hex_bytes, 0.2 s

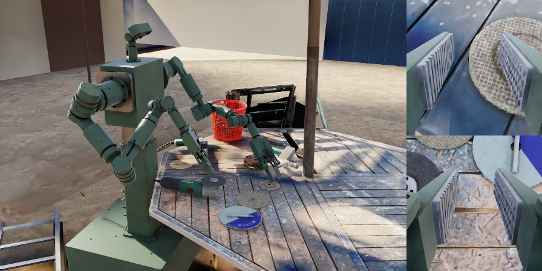R 32 684 1434, 50 87 1, 2 0 -100, 30. L 355 831 1669, 36 67 -65, -88 1 -48, 38. Camera 861, 0 34 94, 100 0 0

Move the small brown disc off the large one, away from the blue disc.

800800800800800800A3080985E81280080080059D
